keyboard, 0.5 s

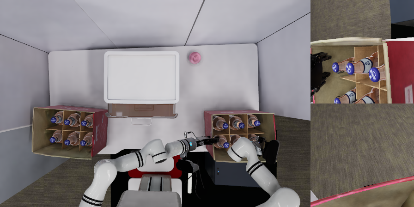R 468 1154 -227, 59 80 -11, -19 0 -98, 44. L 230 1142 -191, 76 64 7, -64 77 -4, 44. Camera 1400, -3 100 -2, 100 3 0

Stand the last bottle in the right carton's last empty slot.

R> r26 L> a5 r11 s1
